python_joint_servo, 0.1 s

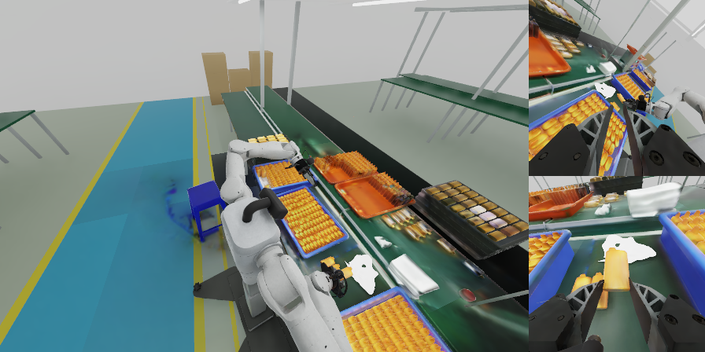R joints -65 -10 12 -138 80 -13 -58, 352 -224 72, 79 -1 -61, -10 -99 -12, 40. L joints 155 20 -149 -90 -98 39 -57, 442 160 332, 13 -91 -41, -72 -37 59, 21. Camera -131 -337 1024, 34 67 -67, 89 -45 0
right.servo_j([-1.130, -0.176, 0.210, -2.404, 1.388, -0.220, -1.010])
right.gripper.move(0.040)
left.servo_j([2.710, 0.342, -2.607, -1.563, -1.705, 0.678, -0.992])
left.gripper.move(0.021)

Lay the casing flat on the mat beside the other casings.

right.servo_j([-1.129, -0.176, 0.208, -2.404, 1.387, -0.220, -1.010])
right.gripper.move(0.000)
left.servo_j([2.707, 0.330, -2.605, -1.557, -1.697, 0.673, -0.989])
left.gripper.move(0.022)
